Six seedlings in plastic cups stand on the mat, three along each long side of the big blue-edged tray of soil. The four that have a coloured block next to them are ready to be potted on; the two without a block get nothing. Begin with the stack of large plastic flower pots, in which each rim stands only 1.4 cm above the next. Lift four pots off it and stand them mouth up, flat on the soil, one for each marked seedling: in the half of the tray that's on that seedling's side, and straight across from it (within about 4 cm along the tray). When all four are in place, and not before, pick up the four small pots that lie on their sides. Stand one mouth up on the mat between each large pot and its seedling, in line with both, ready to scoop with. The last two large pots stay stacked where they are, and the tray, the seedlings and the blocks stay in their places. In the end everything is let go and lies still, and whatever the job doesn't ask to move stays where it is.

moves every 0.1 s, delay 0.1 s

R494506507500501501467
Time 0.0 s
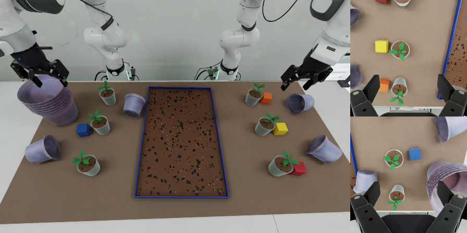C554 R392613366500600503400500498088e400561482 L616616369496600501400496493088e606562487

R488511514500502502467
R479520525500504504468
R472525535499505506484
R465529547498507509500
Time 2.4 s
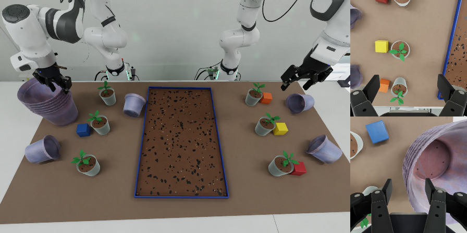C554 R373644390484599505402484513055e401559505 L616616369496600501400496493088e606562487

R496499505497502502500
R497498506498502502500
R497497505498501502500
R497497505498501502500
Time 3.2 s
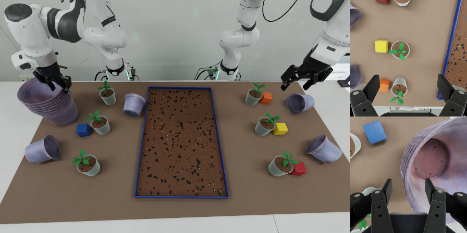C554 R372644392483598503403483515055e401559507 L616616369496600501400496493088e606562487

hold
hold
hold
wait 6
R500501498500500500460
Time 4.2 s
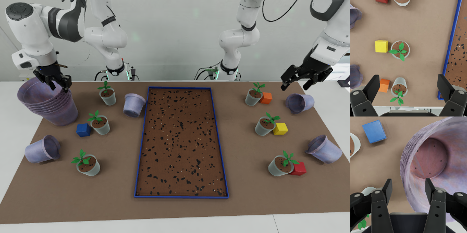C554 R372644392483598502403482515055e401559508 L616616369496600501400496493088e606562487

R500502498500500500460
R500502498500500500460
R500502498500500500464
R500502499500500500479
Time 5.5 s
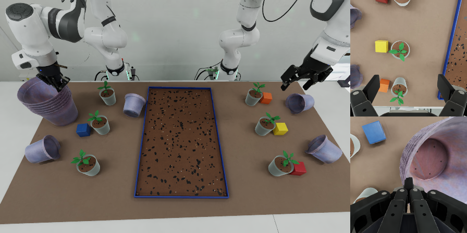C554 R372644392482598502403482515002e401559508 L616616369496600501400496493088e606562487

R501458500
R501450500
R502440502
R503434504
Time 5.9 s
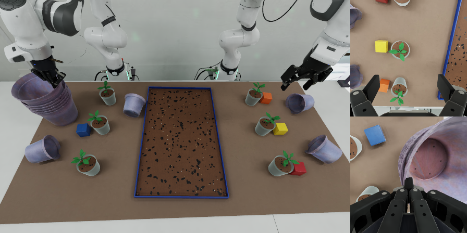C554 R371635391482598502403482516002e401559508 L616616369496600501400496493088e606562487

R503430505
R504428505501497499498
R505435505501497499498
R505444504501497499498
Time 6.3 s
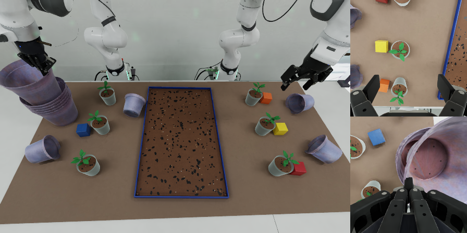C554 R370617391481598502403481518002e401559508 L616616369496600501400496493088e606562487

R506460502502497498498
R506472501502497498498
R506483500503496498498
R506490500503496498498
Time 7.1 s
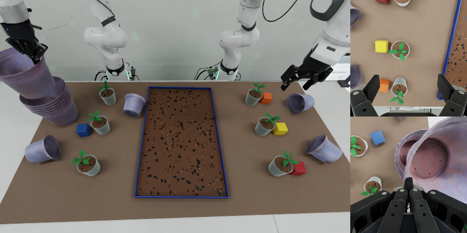C554 R370605391481598502403481517002e401559506 L616616369496600501400496493088e606562487

R506493502501497498498
R505496500
R504499500
hold
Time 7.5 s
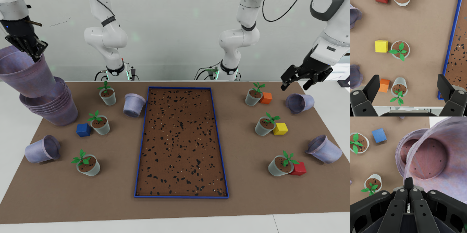C554 R371603392482598502403481515002e401559506 L616616369496600501400496493088e606562487

hold
hold
hold
hold
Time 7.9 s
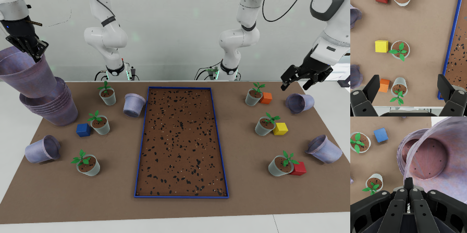C554 R372603392483598503403482514002e401559505 L616616369496600501400496493088e606562487

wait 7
R510498497500497500499
R520496493500495500498
R534493488501490499499
R544490484501487498499
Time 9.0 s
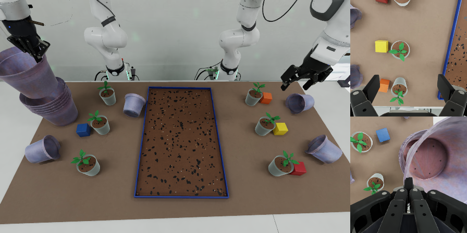C554 R375603391483599502402483511002e401559505 L616616369496600501400496493088e606562487

R555488480502482498499
R562487476503478498499
R571486472503472497499
R577485469503468497499
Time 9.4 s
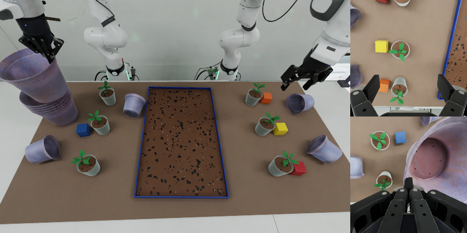C554 R391600386485599500401485492002e402559501 L616616369496600501400496493088e606562487

R582486467503464496499
R586487466503461496499
R586491465502460497499
R586494465502459497499
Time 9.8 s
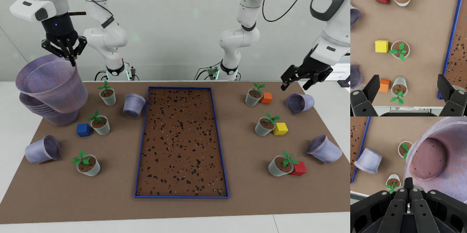C554 R416596377490599496411489455002e404559492 L616616369496600501400496493088e606562487

R584503466501458497499
R582510466501458498499
R579520466499458498499
R578527466498457498499
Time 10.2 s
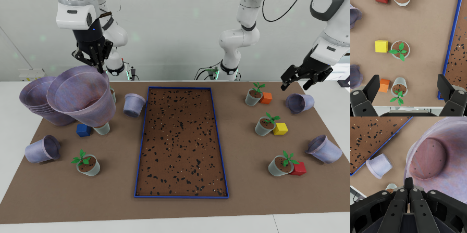C554 R441597368495600494439492421002e407562481 L616616369496600501400496493088e606562487

R577535467497457498499
R576540469497457499499
R576545470496458499499
R577547470495458500499
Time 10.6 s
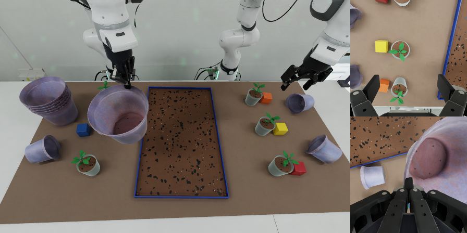C554 R463608360501600492480492402002e412565471 L616616369496600501400496493088e606562487

R577549469494459500499
R577549469493460501498
R574548468492463503498
R572546468492466503498
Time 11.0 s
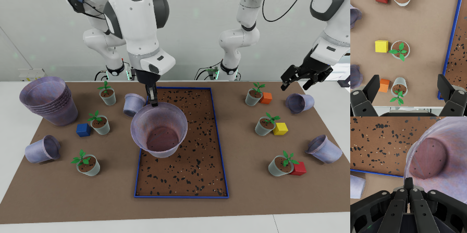C554 R486624352508599490522488403002e417571461 L616616369496600501400496493088e606562487

R568544469492471503498
R564542470492474502498
R554538474493481502498
R546534478494486502498
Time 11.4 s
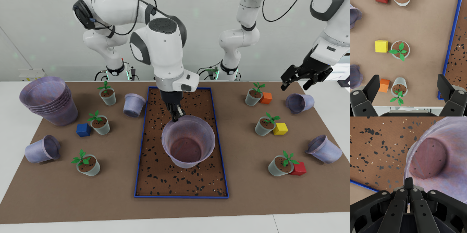C554 R505638345511599488550484415002e425581450 L616616369496600501400496493088e606562487

R536528482495492502498
R529523485495495502498
R523519488495497502498
R519516490495498502498
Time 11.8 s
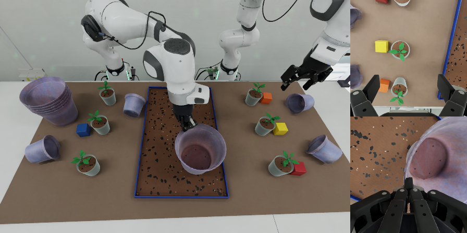C554 R513647342512598488557483419002e430588444 L616616369496600501400496493088e606562487

R516514492496499502498
R514513493496499503498
R512511493496499503498
R512511493495499503498
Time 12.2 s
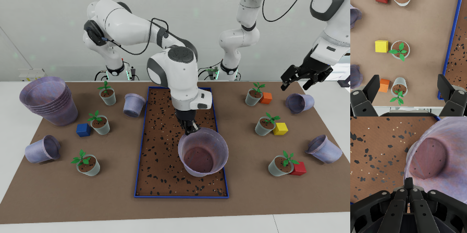C554 R516652341513598488557483420002e432592442 L616616369496600501400496493088e606562487

R510510494495500503498
R510509495495500502498
R509508495495500502498
R508507496495500503498
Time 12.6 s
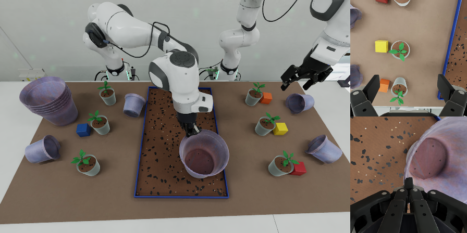C554 R517655340513598488558483420002e433594441 L616616369496600501400496493088e606562487

R507507497496500503498
R506507498496500503498
R506507497495500503498
R506507497495500503498
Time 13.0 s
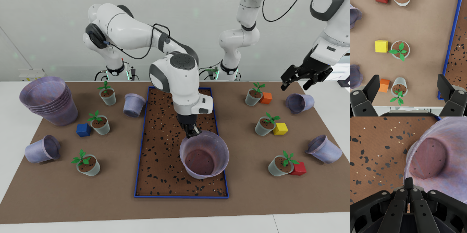C554 R518657339513598488558483420002e433594441 L616616369496600501400496493088e606562487

R506506498495500503498
R505505499496500503498
R505504499496500503498
R505503499496500503498
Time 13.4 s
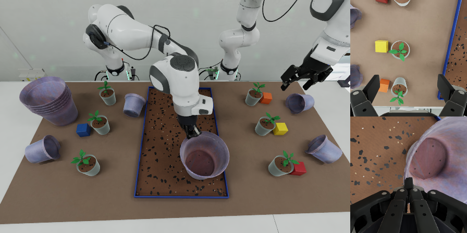C554 R518658339513598488558482420002e433595440 L616616369496600501400496493088e606562487

R505503499496500503498
R505503500496500503498
R503502500497501502498
hold
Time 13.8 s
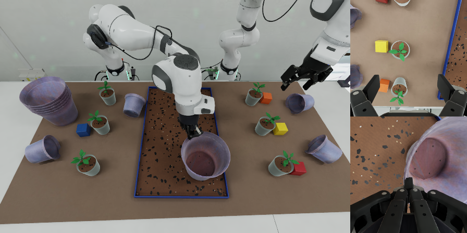C554 R519658339511598485559481421002e434595441 L616616369496600501400496493088e606562487

hold
R497500500
R497500500
R498500501
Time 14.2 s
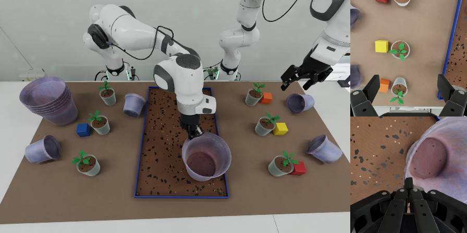C554 R520658339511598484558481421002e435595441 L616616369496600501400496493088e606562487

R498500501
R498500501
R498500501
R498500501
R498500501
R498500501500500500540
R498501501500500500540
R497490503500500500540
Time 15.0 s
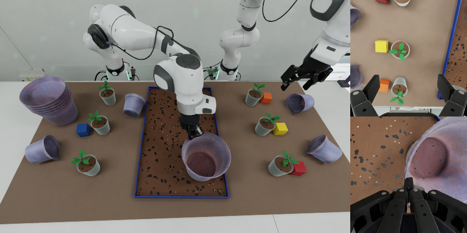C554 R520658338511598484558481421003e435595441 L616616369496600501400496493088e606562487

R497478504500500500538
R492462508501501500525
R486452512501502500513
R471449517503508500500
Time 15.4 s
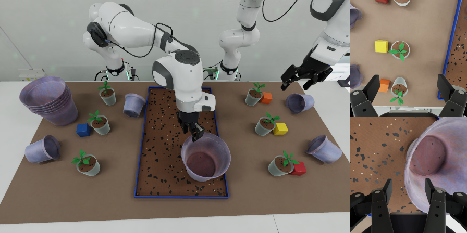C554 R518654339510598483557480421054e433592442 L616616369496600501400496493088e606562487

R459451522504514499500
R443458529506521498500
R432463536508526497500
R421467541509531497500
